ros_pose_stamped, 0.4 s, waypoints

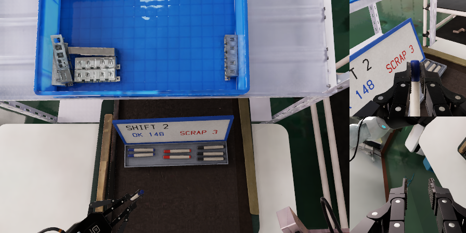R 263 -49 383, -17 94 -28, 46 -18 -87, 23. L 375 141 297, 66 -72 -22, -75 -66 -7, 10. Camera 452 25 871, 22 6 -97, 5 -100 -5
right_pose: {position: {x: 0.2634, y: -0.0489, z: 0.3833}, orientation: {x: -0.763, y: -0.243, z: -0.078, w: 0.594}}
right_gripper: {position: 0.0233}
left_pose: {position: {x: 0.3749, y: 0.1407, z: 0.2965}, orientation: {x: 0.703, y: -0.343, z: 0.580, w: 0.230}}
left_gripper: {position: 0.0096}

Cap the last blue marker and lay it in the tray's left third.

right_pose: {position: {x: 0.2533, y: -0.0558, z: 0.3823}, orientation: {x: -0.765, y: -0.242, z: -0.074, w: 0.592}}
right_gripper: {position: 0.0244}
left_pose: {position: {x: 0.3841, y: 0.1525, z: 0.2712}, orientation: {x: 0.658, y: -0.459, z: 0.583, w: 0.128}}
left_gripper: {position: 0.0000}
